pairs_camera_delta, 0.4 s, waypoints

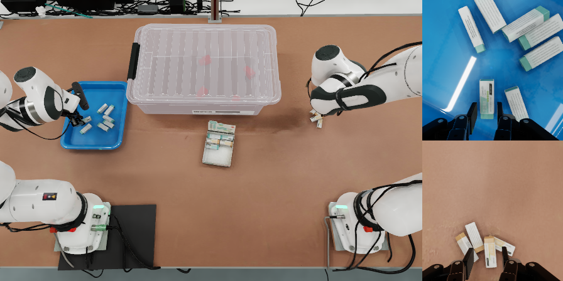R 472 -129 1074, 33 41 85, 17 86 -48, 42. L -580 -89 1122, 2 34 94, 47 82 -31, 30. Camera 1040, -1 -35 -94

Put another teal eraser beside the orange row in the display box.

R: position x=+0 y=+0 z=+0 rotation rx=+0.0 ry=+0.0 rz=+0.1 grip=-1 | L: position x=+0 y=+0 z=+1 rotation rx=+0.0 ry=+0.1 rz=+0.1 grip=-3
